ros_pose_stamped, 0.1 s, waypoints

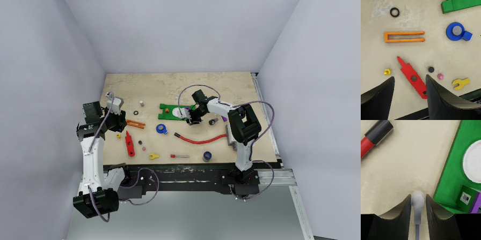R 326 -49 35, -8 61 -79, 96 26 10, 19. L 238 304 214, 68 -25 -69, -34 -94 0, 45. Camera -163 8 966, 48 0 -88, -1 -100 -1
right_pose: {position: {x: 0.3264, y: -0.0490, z: 0.0351}, orientation: {x: -0.564, y: -0.760, z: -0.233, w: 0.223}}
right_gripper: {position: 0.0189}
left_pose: {position: {x: 0.2385, y: 0.3037, z: 0.2141}, orientation: {x: 0.906, y: -0.160, z: 0.385, w: 0.068}}
left_gripper: {position: 0.0446}

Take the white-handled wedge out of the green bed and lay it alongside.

right_pose: {position: {x: 0.3014, y: -0.0433, z: 0.0296}, orientation: {x: -0.558, y: -0.749, z: -0.224, w: 0.278}}
right_gripper: {position: 0.0078}
left_pose: {position: {x: 0.2385, y: 0.3039, z: 0.2146}, orientation: {x: 0.907, y: -0.157, z: 0.384, w: 0.071}}
left_gripper: {position: 0.0449}
